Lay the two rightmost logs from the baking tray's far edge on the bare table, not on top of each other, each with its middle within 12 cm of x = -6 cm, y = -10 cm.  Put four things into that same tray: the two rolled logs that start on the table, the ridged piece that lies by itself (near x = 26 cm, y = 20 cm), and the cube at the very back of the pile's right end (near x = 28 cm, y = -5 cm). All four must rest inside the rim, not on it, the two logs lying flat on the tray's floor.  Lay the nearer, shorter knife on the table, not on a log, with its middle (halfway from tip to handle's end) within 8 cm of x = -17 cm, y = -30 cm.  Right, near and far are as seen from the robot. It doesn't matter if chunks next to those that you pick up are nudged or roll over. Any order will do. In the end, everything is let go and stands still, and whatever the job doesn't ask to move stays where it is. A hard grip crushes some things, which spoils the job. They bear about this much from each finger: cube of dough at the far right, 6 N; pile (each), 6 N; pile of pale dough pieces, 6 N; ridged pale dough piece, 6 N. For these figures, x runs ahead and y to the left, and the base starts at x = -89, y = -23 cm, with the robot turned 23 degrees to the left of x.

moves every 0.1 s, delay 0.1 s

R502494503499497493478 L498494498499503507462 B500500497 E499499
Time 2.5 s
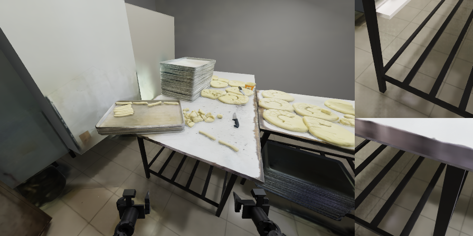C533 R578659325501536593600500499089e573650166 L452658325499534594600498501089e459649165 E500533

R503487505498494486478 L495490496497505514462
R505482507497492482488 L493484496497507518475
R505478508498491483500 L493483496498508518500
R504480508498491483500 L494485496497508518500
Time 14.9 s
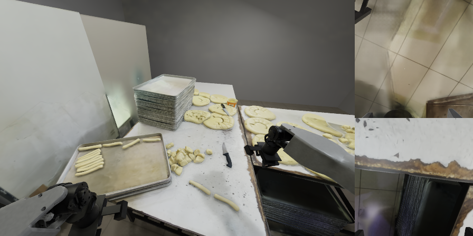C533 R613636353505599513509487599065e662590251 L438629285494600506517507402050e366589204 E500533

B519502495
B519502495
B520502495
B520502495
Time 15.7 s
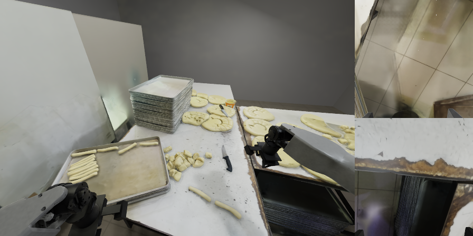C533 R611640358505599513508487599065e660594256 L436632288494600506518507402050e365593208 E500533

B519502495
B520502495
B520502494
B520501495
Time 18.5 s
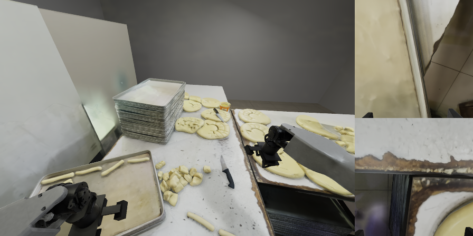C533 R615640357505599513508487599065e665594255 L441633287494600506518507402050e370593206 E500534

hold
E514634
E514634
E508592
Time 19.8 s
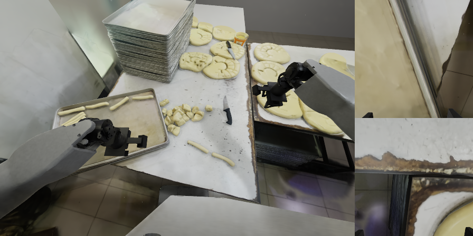C561 R610632350506599513512487598065e655586247 L443630290499599511497511401050e359587217 E502560

L542507510508519497500e515525522
L538505509507516497500e515525519
L540505509506515497500e519529521
L541505510505513497500
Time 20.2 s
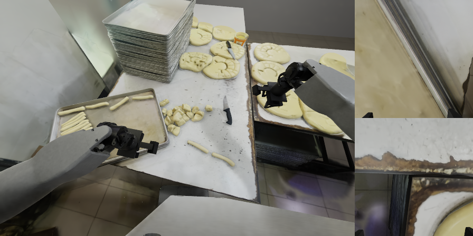C561 R610632350506599513512487598065e655586247 L454634291504599516478517404050e363594223 E502560

L541506511504512497500
L526502508502507498500
L523502507501504499500e514512520
L527506507500505500500e517514526
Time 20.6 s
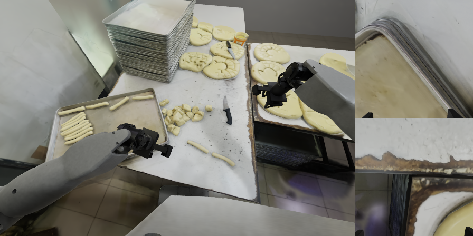C561 R610632350506599513512487598065e655586247 L468637293509598520466521409050e372606231 E502560

L536509509500506500500
L528502510501504499500
L527502507499503499500
L529507506497503501500e523511530
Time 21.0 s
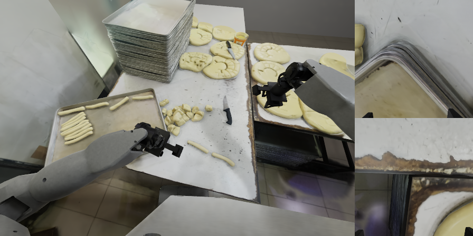C561 R610632350506599513512487598065e655586247 L478641295510598518460521411050e379612240 E502560

L538511507497503501500e529512536
L528503508
L528501511500502500500
L530506507498502501500
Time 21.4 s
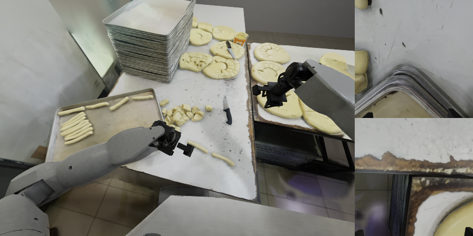C561 R610632350506599513512487598065e655586247 L489645297509599514456517412050e388617250 E502560

L537511505496502502500e531505534
L529504505e520497530
L527502509498501501500e520495532
L530505511498502502500
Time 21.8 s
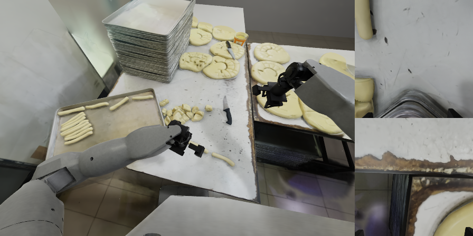C561 R610632350506599513512487598065e655586247 L501649297507599509453511412050e398620259 E502560

L537508510497502501500
L528504505
L526504505498501501500e522495524
L528508504498502503500e525492528
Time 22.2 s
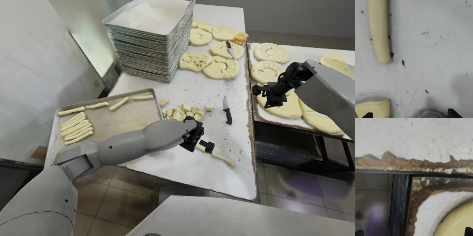C561 R610632350506599513512487598065e655586247 L512653300505600506451507413050e408620270 E502560

L532507508498502503500
L529501509
L523501505499501500500
L517504502498501501500e515492516
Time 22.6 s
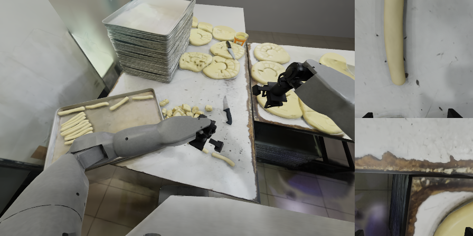C561 R610632350506599513512487598065e655586247 L522655303503600504449505414050e417618278 E502560

L515505501e512489517
L512501504499501501500
L511497507
L509500503
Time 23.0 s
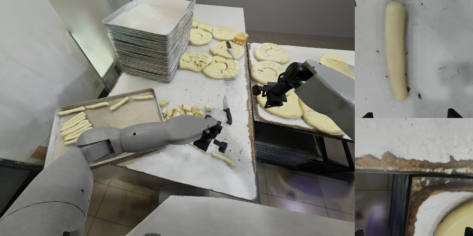C561 R610632350506599513512487598065e655586247 L527658303500600501448501414050e421616283 E502560

L509501501e506489512
L508501500499501501500e506487514
L506498504
L507496507
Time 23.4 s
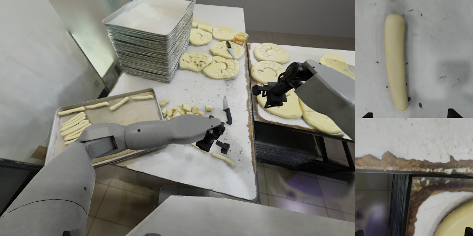C561 R610632350506599513512487598065e655586247 L530660302499600499447499415050e423614286 E502560

L504499502
Le500494505
Le499493505
L499498501
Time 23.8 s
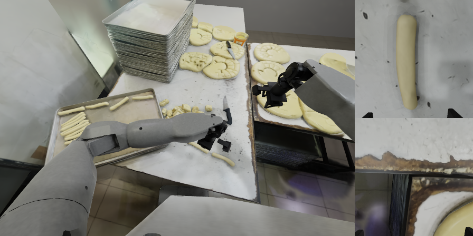C561 R610632350506599513512487598065e655586247 L531660303500600500447500415050e425613288 E502560

L500497502
L500498501
hold
hold
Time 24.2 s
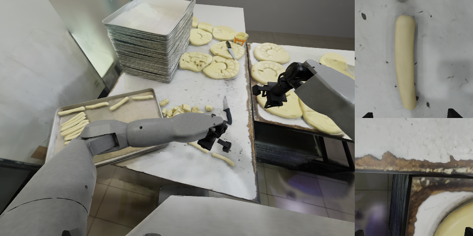C561 R610632350506599513512487598065e655586247 L531659303500600500447500415050e425613288 E502560

L497513504
L494527508500498500500
L491533508
L490537502
L493536501498499500500
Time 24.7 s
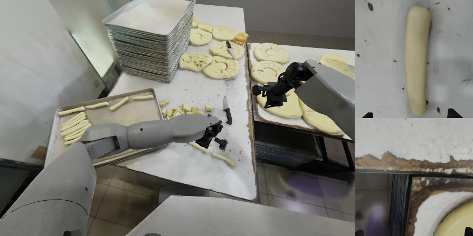C561 R610632350506599513512487598065e655586247 L530668307500600502449502414050e424616285 E502560

L494532502
L495525500e499506492
L497519500
L499515501
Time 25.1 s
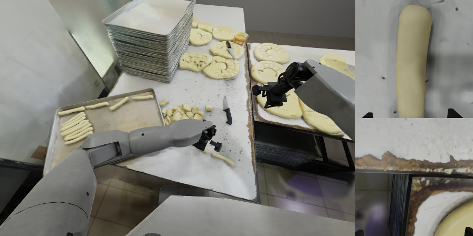C561 R610632350506599513512487598065e655586247 L528680308500600500450500413050e423620280 E502560

L500514499
L500512497
L501509497
L501508498
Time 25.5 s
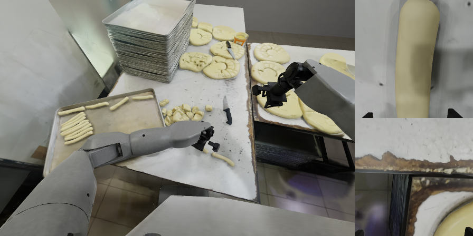C561 R610632350506599513512487598065e655586247 L527685309500600500450500413050e423622278 E502560

L501507498e504508491
L501508498e504509489
L501509495
L501505496
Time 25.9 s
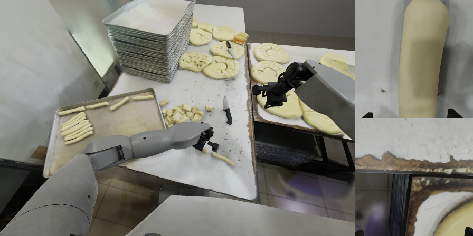C561 R610632350506599513512487598065e655586247 L527688310500600501450501413050e424624276 E502560

L501501498
hold
hold
hold
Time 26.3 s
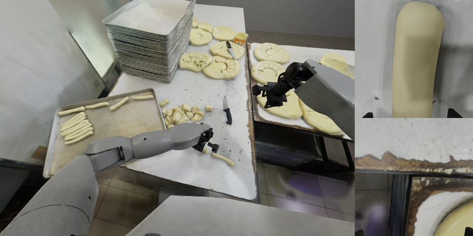C561 R610632350506599513512487598065e655586247 L527689309500600500450500413050e425625275 E502560

hold
hold
L500502500500499500468
L500505499500499500468
L500506498500500500481
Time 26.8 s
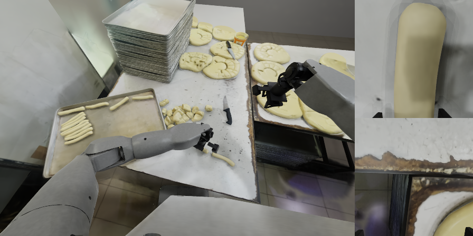C561 R610632350506599513512487598065e655586247 L527689309500600500450500413030e425625275 E502560

L500504499
L500503499
L500503499
L500503499
L500503499
L500503499
L500503499
L500503499
L499486499500500500495
L499470499500500501507
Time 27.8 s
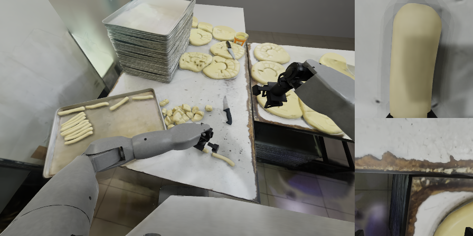C561 R610632350506599513512487598065e655586247 L527689309500600500450500413021e425624275 E502560

L495462501
L492460509
L482465514502501499500
L474470512
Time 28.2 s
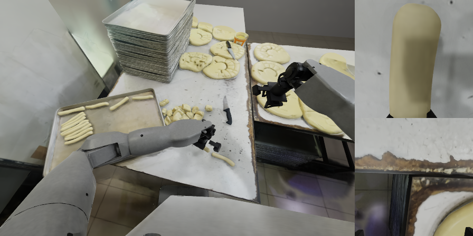C561 R610632350506599513512487598065e655586247 L526677308500600499449499414020e421620279 E502560

L468477512500502500500
L465481513500503501500
L464483514501503501500
L476488509
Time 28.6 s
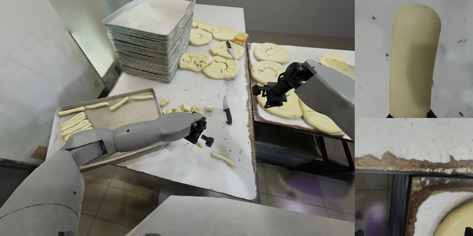C561 R610632350506599513512487598065e655586247 L514669313500600499446499416020e412614279 E502560

L476491509500502500500e478480503
L471493510500503500500e474477502
L463490515501503501500
L470492515
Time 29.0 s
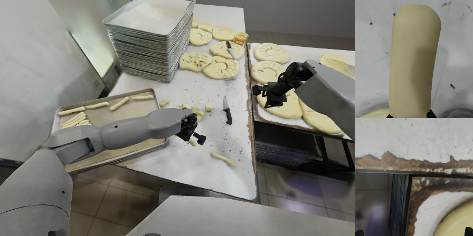C561 R610632350506599513512487598065e655586247 L504667315500600498442498418020e403608279 E502560

L473495511500501500500
L471496510500503499500
L464496512500503500500e473478493
L469497510e478479497
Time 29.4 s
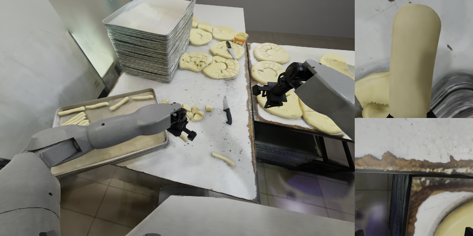C561 R610632350506599513512487598065e655586247 L493665320501600499439499420020e395603277 E502560

L470495511501502501500
L470494515502503500500
L464495514500503500500
L471497510
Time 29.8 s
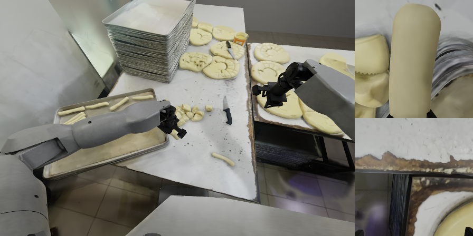C561 R610632350506599513512487598065e655586247 L482665323500600499436499423020e387597274 E502560

L472497511501501501500
L469497512501503500500
L464496514501503500500
L470496512
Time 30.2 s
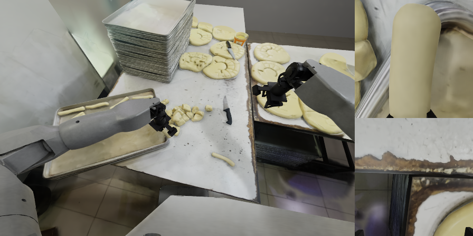C561 R610632350506599513512487598065e655586247 L471665327500600499433499426020e381593270 E502560

L471496512500501501500
L470496512500503500500
L464496514501503500500
L469496512
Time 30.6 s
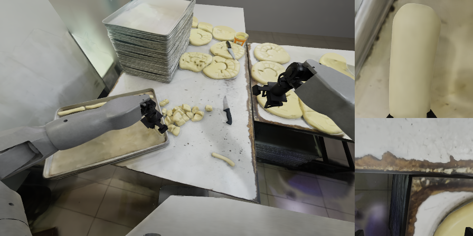C561 R610632350506599513512487598065e655586247 L460665331500600499430499429020e376589266 E502560

L470497511500500501500
L469496512500502501500
L464496514500503500500
L471496512
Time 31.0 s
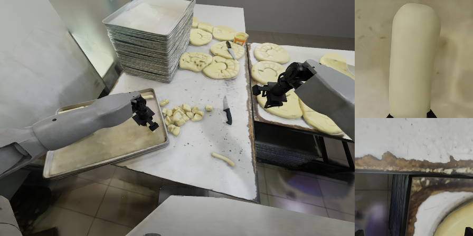C561 R610632350506599513512487598065e655586247 L448665335500600498427499431020e372586263 E502560

L470496512501501501500
L468497512501502501500
L464497514501503500500
L471497511
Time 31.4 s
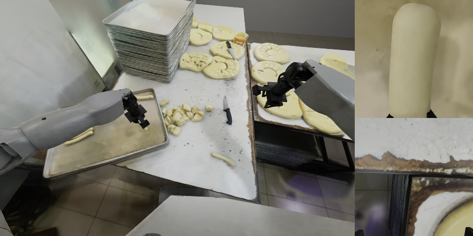C561 R610632350506599513512487598065e655586247 L437665339500600499425499434020e369583260 E502560

L471500511500500501500
L470504512500502501500
L478504510
L480509507501501501500e500504495
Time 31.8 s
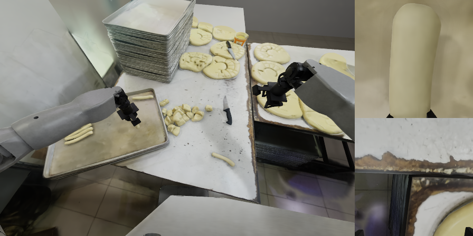C561 R610632350506599513512487598065e655586247 L426666343499600498423498436020e367581258 E502560

L484512506e501506496
L487515501
L491518497
L498514499
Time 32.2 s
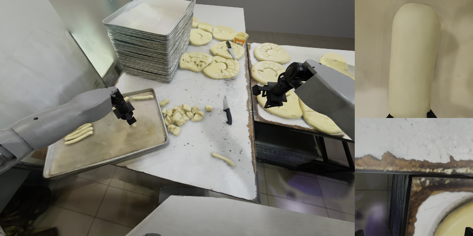C561 R610632350506599513512487598065e655586247 L419670346499600500423499436020e367582257 E502560

L502511500
L501508500
L499507499
L499507499
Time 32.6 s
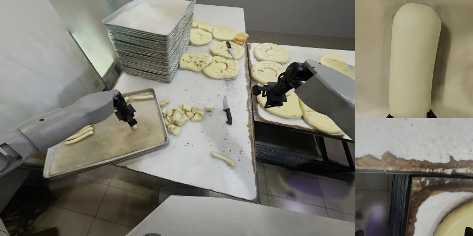C561 R610632350506599513512487598065e655586247 L420674346499600500423499436020e368584257 E502560

L499508499
L500508499
L500505499
L499503499
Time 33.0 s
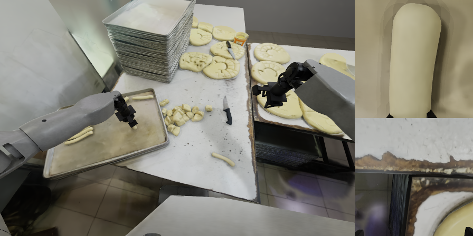C561 R610632350506599513512487598065e655586247 L419676346499600500423499437020e369585258 E502560

L499503499
L499503499
L500503499
L500503499
L499503500
L499503499
L500503499
L500503499500501500531
L499503499500501500531
L499502498499500500519
hold
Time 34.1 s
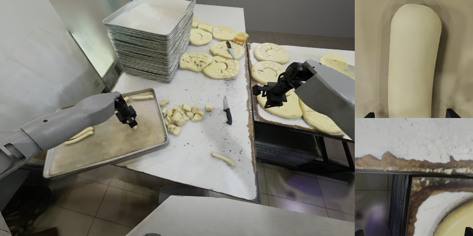C561 R610632350506599513512487598065e655586247 L419677346499600500422499437049e369585258 E502560

hold
L501498501
hold
L500484501
L500470501
L500466505501497499500
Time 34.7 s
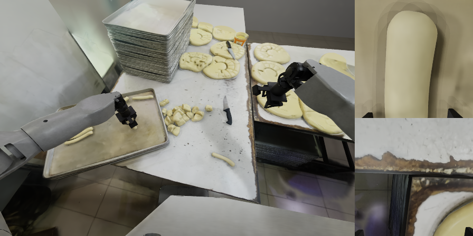C561 R610632350506599513512487598065e655586247 L420676344499600498422498437050e369585258 E502560

L498465514502494498500
L499471518501490496500
L500476521501487495500
L499482526501484495500
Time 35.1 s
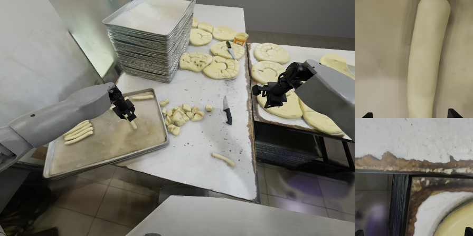C561 R610632350506599513512487598065e655586247 L420664349504600499429502430050e368582258 E502560

L500484529500483494500
L503487530499483493500
L502488530499482493500
L501489530499482493500
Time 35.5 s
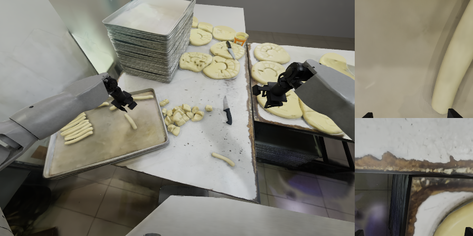C561 R610632350506599513512487598065e655586247 L420659360513599501448507415050e370582262 E502560

L502489530498483492500e514510513
L502489530497483492500e516511515
L504492528497482492500
L503495525496483493500
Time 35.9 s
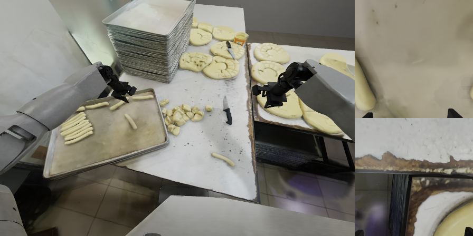C561 R610632350506599513512487598065e655586247 L420653373523597504473511404050e376585268 E502560

L502493527496483493500
L502494518497490496500
L502490518498491496500
L503491518497490495500
